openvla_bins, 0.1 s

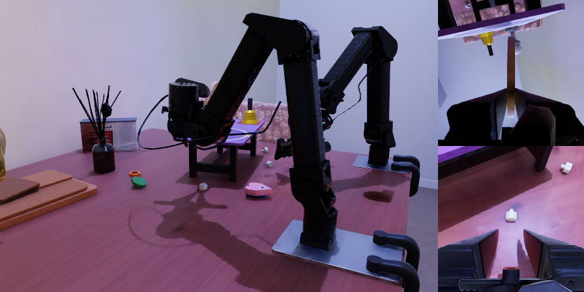R 189 29 1126, -49 56 67, 72 -18 67, 36. L -39 -89 961, 23 -25 94, -95 -25 16, 10. Camera 362, 0 -97 -25

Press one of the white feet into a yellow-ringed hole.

128 128 128 128 128 128 107 128 130 128 136 120 160 0
